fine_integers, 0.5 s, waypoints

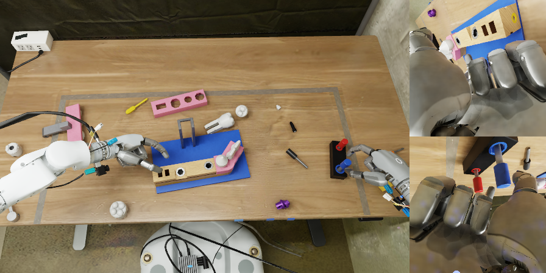R 430 -462 90, 27 53 -81, -94 34 -9, 37, tips -66 -141 228, -62 -188 229, -31 -146 129, -10 -149 126, 9 -156 117. L 438 110 142, -55 -70 -45, 74 -16 -65, 67, tips -59 127 220, -60 209 221, -20 149 122, 1 151 118, 20 157 110. Camera 107 0 1036, 42 -2 -91, -6 -100 0
43041,-46165,9029,-14971,20656,3755,3708,-6559,-14084,22804,-6174,-18782,22898,-3061,-14630,12911,-994,-14888,12567,933,-15564,11738,43752,10967,14210,17141,20110,-16187,6690,-5853,12729,22003,-6002,20868,22076,-1994,14946,12159,87,15132,11800,2014,15725,10983

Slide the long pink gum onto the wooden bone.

42603,-46864,10689,-14994,20672,3781,3960,-6522,-14164,22788,-6147,-18713,22885,-3061,-14630,12911,-997,-14894,12560,933,-15565,11738,44274,7221,16034,22072,15713,-10717,6761,-5853,12729,22003,-6002,20868,22076,-1994,14946,12158,87,15133,11800,2014,15725,10983
